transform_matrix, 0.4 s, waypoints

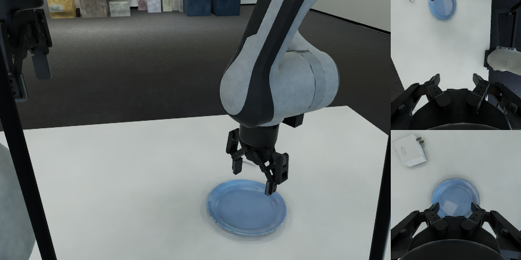R 396 -124 72, 0 0 -100, -82 -57 0, 85. L 324 245 330, -3 1 -100, -100 2 3, 85. Camera -131 41 499, 87 -7 -49, -8 -100 0
right matrix: 0.569 -0.823 -0.001 0.396 -0.823 -0.569 0.004 -0.124 -0.004 -0.002 -1.000 0.072; gripper: 0.085
left matrix: -0.023 -0.999 -0.026 0.324 -1.000 0.023 0.015 0.245 -0.014 0.026 -1.000 0.330; gripper: 0.085

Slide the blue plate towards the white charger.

right matrix: 0.561 -0.828 0.001 0.446 -0.828 -0.561 0.005 -0.203 -0.003 -0.004 -1.000 0.028
